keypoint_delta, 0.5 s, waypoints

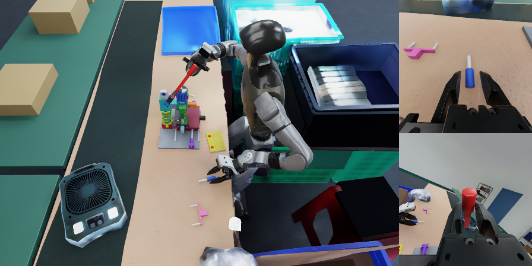R -30 623 764, -29 -23 -93, -79 -49 37, 20. L 45 930 505, -84 50 -19, -21 1 98, 34. Camera 948, 0 79 61, 100 0 0

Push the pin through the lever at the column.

R500500500484490507515510493 L500501499507501465493502533
